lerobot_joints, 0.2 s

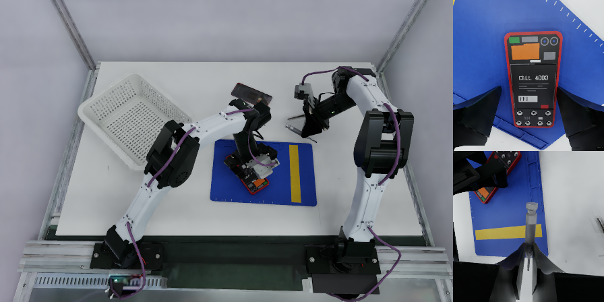R joints -1 124 103 -75 -46 -75, 385 -219 88, -8 72 -69, 93 -20 -32, 14. L joints -45 137 114 -72 29 102, 282 -48 21, -41 -30 -86, -56 83 -1, 90. Camera -157 15 946, 48 1 -88, 2 -100 -1
{"right_j1.pos": -1.4, "right_j2.pos": 124.2, "right_j3.pos": 102.6, "right_j4.pos": -75.4, "right_j5.pos": -45.7, "right_j6.pos": -75.1, "right_grip.pos": 15, "left_j1.pos": -45.2, "left_j2.pos": 137.0, "left_j3.pos": 114.3, "left_j4.pos": -71.9, "left_j5.pos": 29.1, "left_j6.pos": 102.4, "left_grip.pos": 99}

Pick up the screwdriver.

{"right_j1.pos": -1.4, "right_j2.pos": 124.2, "right_j3.pos": 102.6, "right_j4.pos": -75.4, "right_j5.pos": -45.7, "right_j6.pos": -75.1, "right_grip.pos": 0, "left_j1.pos": -44.9, "left_j2.pos": 137.8, "left_j3.pos": 114.1, "left_j4.pos": -72.9, "left_j5.pos": 28.6, "left_j6.pos": 102.7, "left_grip.pos": 83}
